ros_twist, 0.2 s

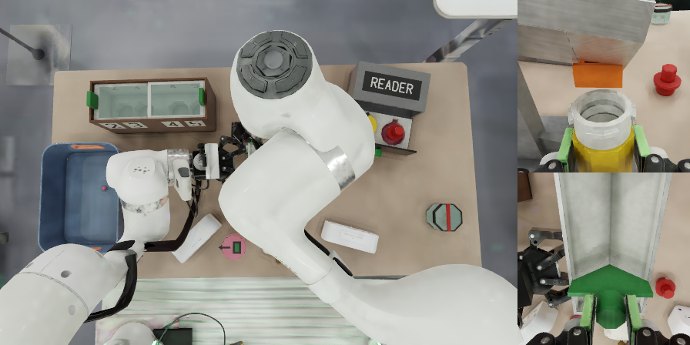R 572 -15 243, 0 0 -100, -3 -100 0, 25. L 546 13 71, 7 -96 -29, -100 -7 1, 47. Camera 457 -1 845, 8 1 -100, -2 -100 -1

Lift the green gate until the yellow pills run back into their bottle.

right_twist: {linear: {x: 0.001, y: -0.001, z: -0.053}, angular: {x: 0.00, y: 0.00, z: 0.00}}
right_gripper: {position: 0.000}
left_twist: {linear: {x: -0.184, y: -0.042, z: 0.033}, angular: {x: -0.20, y: 0.03, z: -0.69}}
left_gripper: {position: 0.008}
